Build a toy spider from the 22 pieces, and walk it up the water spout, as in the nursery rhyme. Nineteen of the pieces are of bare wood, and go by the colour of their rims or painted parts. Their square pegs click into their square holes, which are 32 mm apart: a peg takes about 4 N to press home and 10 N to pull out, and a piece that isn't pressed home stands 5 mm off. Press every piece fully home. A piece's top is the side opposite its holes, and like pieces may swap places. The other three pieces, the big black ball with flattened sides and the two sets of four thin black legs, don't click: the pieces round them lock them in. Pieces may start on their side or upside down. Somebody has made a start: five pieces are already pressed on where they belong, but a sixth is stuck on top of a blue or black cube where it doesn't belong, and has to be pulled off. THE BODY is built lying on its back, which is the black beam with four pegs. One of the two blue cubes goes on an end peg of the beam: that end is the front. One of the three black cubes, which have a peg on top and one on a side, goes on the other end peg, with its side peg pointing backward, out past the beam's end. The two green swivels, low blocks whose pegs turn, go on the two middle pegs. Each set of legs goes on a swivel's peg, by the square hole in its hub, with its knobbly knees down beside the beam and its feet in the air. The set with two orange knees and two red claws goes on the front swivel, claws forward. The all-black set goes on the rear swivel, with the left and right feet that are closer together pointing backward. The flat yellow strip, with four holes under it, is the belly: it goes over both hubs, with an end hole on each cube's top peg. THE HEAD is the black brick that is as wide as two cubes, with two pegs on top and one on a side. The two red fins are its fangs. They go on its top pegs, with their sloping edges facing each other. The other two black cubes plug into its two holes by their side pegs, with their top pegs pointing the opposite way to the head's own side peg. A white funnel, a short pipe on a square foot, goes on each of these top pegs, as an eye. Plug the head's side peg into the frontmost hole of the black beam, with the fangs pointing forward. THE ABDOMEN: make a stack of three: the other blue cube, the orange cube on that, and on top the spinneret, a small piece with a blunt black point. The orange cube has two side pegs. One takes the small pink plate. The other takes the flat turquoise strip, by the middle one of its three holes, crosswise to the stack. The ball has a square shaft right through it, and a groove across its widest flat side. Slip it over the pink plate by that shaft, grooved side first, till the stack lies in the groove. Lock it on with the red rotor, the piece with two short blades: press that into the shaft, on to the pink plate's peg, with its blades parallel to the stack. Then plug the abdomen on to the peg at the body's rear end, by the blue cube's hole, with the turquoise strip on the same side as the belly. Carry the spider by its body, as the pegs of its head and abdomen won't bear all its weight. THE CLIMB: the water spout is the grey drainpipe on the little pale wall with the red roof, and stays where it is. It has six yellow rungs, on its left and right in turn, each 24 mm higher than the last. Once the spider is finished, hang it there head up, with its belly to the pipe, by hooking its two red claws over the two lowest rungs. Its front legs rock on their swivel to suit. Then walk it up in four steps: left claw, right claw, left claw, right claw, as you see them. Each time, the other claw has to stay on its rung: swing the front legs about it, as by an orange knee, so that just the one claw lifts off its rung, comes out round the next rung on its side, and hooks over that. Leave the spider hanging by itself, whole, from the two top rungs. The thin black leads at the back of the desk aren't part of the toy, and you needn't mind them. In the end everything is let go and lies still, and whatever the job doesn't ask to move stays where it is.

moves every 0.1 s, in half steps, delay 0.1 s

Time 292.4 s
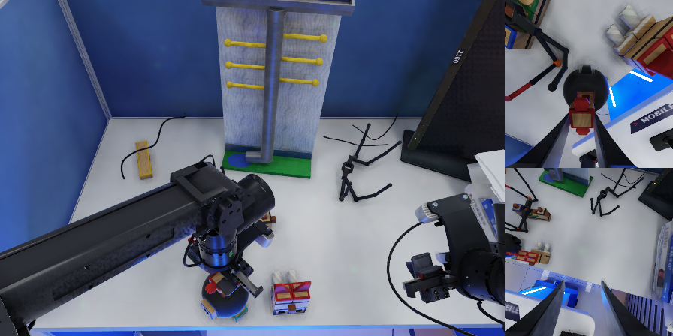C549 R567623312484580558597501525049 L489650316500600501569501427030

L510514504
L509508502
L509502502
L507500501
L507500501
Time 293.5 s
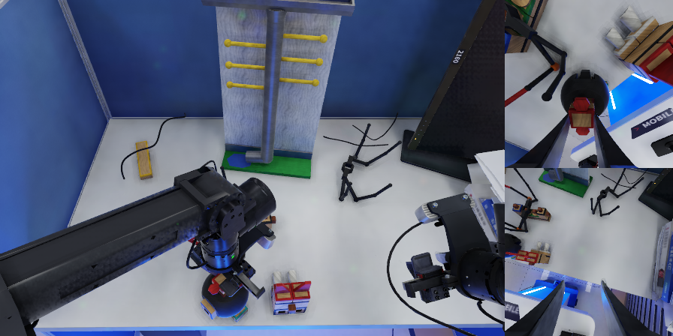C549 R567623312484580558597501525049 L490652316501600502569500427030

hold
L500502500
L498504499
L498504499
L500502500
L502502501
hold
L500502500
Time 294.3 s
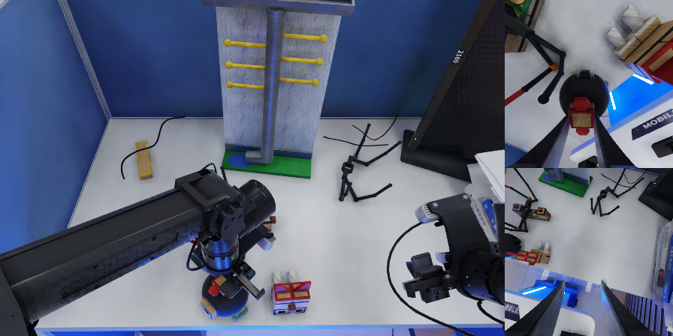C549 R567623312484580558597501525049 L490653316502600501569500427030

L500504500
L500504500
L500504500
L498508499
L498510499
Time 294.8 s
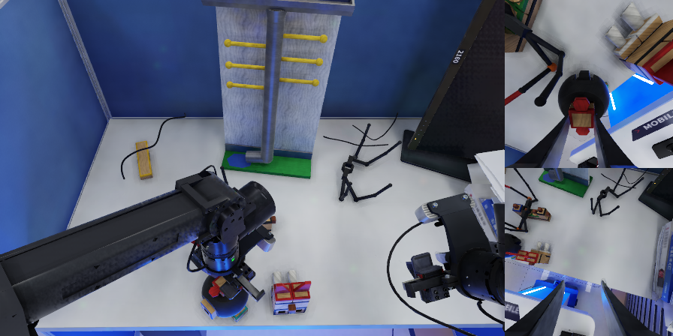C549 R567623312484580558597501525049 L490654316502600501569500427030

L498516499499502502490
L497520500
L496522499497500503490
L495522496496500505490
L494522495495500506490
